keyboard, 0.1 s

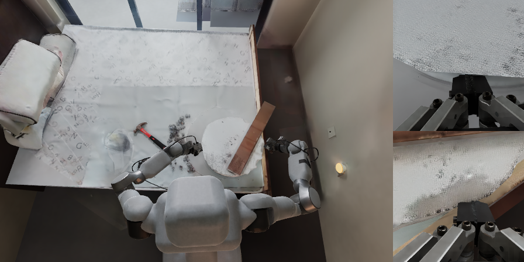R 464 1410 414, -37 88 30, 61 -1 79, 0. L 25 1413 393, 59 78 21, 32 2 -95, 0. Camera 1487, -2 93 36, 100 2 0

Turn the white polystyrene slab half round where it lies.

R> a1 r1 w10 L> d3 s10
